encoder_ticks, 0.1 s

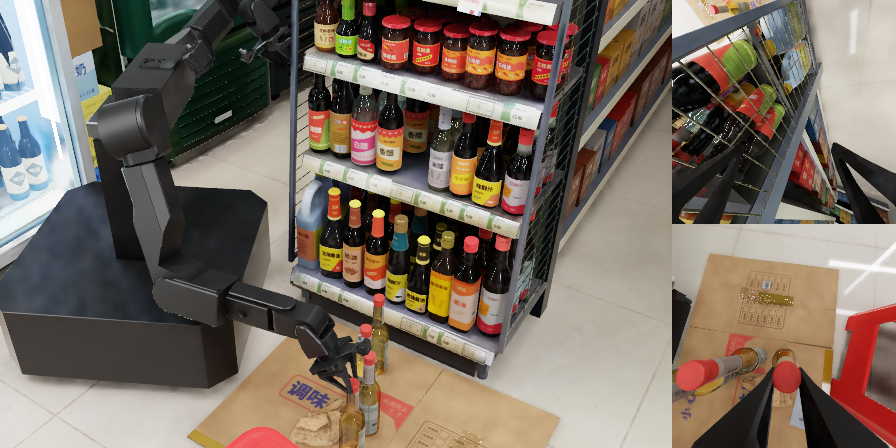R joints -18 18 -13 -69 -13 1 58, 493 -441 241, 52 -17 -84, -31 -95 0, 27. L joints -58 -104 90 131 80 -81 -81, 264 296 662, 55 -1 -83, -58 72 -39, 99. Camera 582 -1615 1467, -8 82 -56, 99 10 0
1848,2252,1897,1266,1903,2055,2703,27,1390,870,3068,3543,2956,1129,1131,99

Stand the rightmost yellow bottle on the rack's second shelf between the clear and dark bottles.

1849,2262,1890,1267,1902,2054,2704,0,1390,870,3068,3543,2956,1129,1131,99
